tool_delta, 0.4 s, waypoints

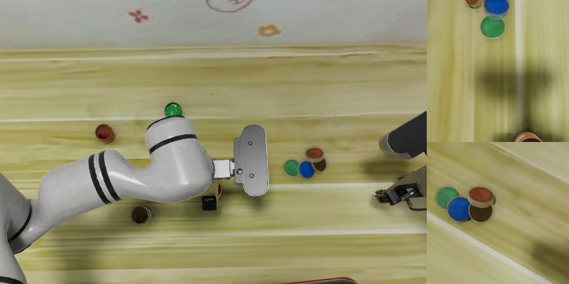R 322 782 103, -4 100 8, 85 0 52, 45. L 1 799 104, 14 99 0, 2 0 -100, 45. Camera 863, 0 97 23, 100 0 0

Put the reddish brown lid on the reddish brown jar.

R505499501501500501501 L501498494501500500501
